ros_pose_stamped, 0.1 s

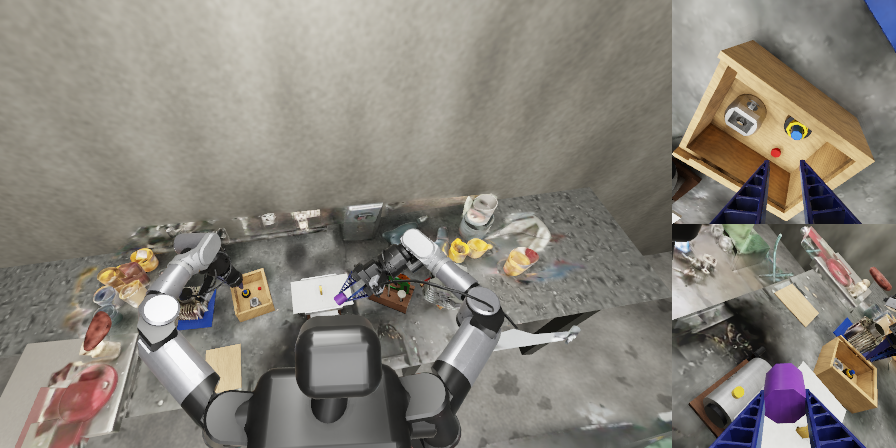R 349 -57 208, -41 81 -43, 57 59 57, 31. L 458 325 106, -5 -15 -99, 58 80 -15, 26. Camera -106 -21 1155, 62 -2 -78, -5 -100 -1
right_pose: {position: {x: 0.3494, y: -0.0571, z: 0.2076}, orientation: {x: -0.174, y: -0.827, z: -0.418, w: 0.334}}
right_gripper: {position: 0.0315}
left_pose: {position: {x: 0.4576, y: 0.3248, z: 0.1063}, orientation: {x: 0.306, y: 0.949, z: -0.079, w: 0.001}}
left_gripper: {position: 0.0260}

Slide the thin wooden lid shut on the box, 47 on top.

right_pose: {position: {x: 0.3610, y: -0.0484, z: 0.2026}, orientation: {x: -0.115, y: -0.860, z: -0.406, w: 0.287}}
right_gripper: {position: 0.0000}
left_pose: {position: {x: 0.4506, y: 0.3302, z: 0.1092}, orientation: {x: 0.272, y: 0.956, z: -0.114, w: 0.007}}
left_gripper: {position: 0.0218}
